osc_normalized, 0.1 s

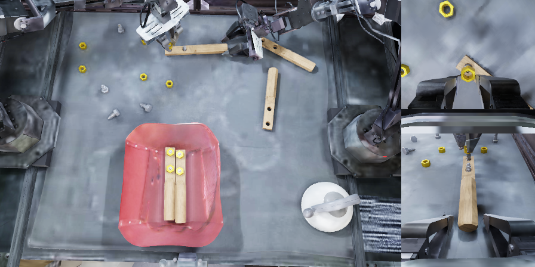R 289 -87 22, -9 85 -53, 100 10 -1, 40. L 270 75 51, 0 -1 -100, 70 -71 0, 18. Camera -246 -27 831, 30 1 -95, 3 -100 0

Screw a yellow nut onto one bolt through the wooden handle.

[0.000, 0.000, 0.000, 0.000, 0.000, 0.000, -0.26, 0.004, -0.002, -0.013, 0.009, 0.001, 0.238, 1.00]
